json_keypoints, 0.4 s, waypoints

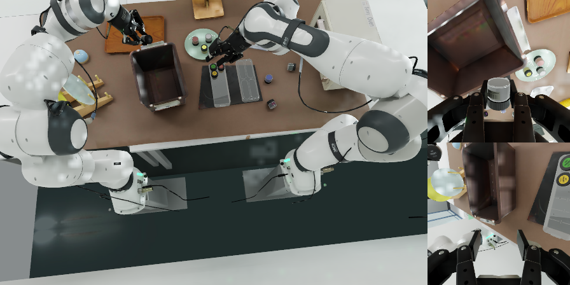R 358 -39 257, -6 70 -71, 6 -71 -71, 57. L 492 224 255, 1 -41 -91, 94 -29 15, 33. Camera -209 7 1086, 28 -2 -96, -10 -99 -1
{"right": {"points": [365.3, -123.9, 341.7, 356.2, -12.4, 283.8, 360.5, -66.5, 229.6]}, "left": {"points": [490.7, 273.0, 364.5, 517.1, 215.8, 259.0, 467.4, 231.4, 251.3]}}

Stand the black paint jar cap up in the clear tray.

{"right": {"points": [367.0, -123.0, 343.5, 358.2, -11.2, 285.9, 362.6, -65.4, 231.5]}, "left": {"points": [434.4, 206.4, 362.6, 449.3, 144.4, 260.5, 429.6, 147.1, 258.0]}}
